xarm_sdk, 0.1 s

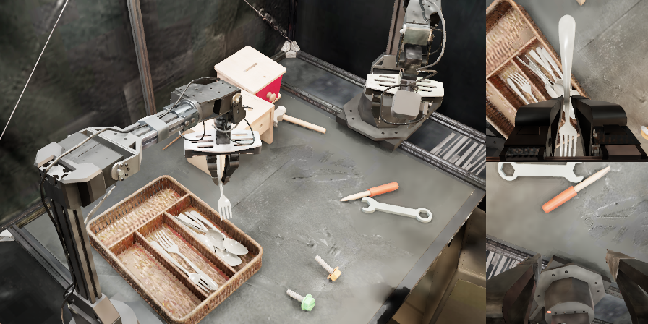R -134 -231 224, 1 -1 -100, 86 51 0, 59. L 66 105 164, 7 2 -100, -62 -78 -6, 7. Camera -464 611 917, 49 -53 -69, -74 -67 0
right.set_servo_cartesian([-133.9, -231.1, 224.1, 179.9, 0.8, 120.6])
right.set_gripper_position(839)
left.set_servo_cartesian([66.2, 105.0, 164.5, -176.6, -2.1, -38.8])
left.set_gripper_position(93)

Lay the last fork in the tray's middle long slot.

right.set_servo_cartesian([-133.9, -230.9, 224.2, 179.9, 0.8, 120.6])
right.set_gripper_position(844)
left.set_servo_cartesian([68.8, 144.2, 147.9, -176.7, -1.0, -30.1])
left.set_gripper_position(0)
